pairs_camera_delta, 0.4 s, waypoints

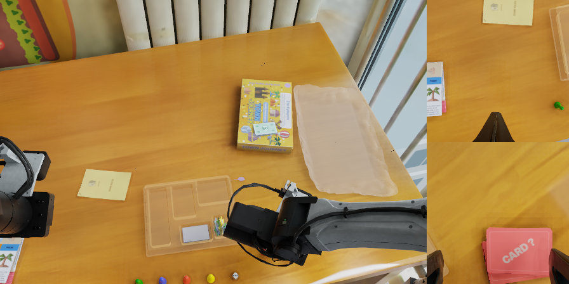R 130 191 812, 7 15 99, 91 39 -13, 80. L -294 126 656, 1 22 97, 100 2 -1, 0. Camera 835, 0 -56 -83

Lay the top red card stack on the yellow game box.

R: position x=+19 y=+5 z=+24 rotation rx=-1.7 ry=+3.7 rz=-3.1 grip=+1 | L: position x=+0 y=+0 z=+0 rotation rx=+0.0 ry=+0.0 rz=+0.0
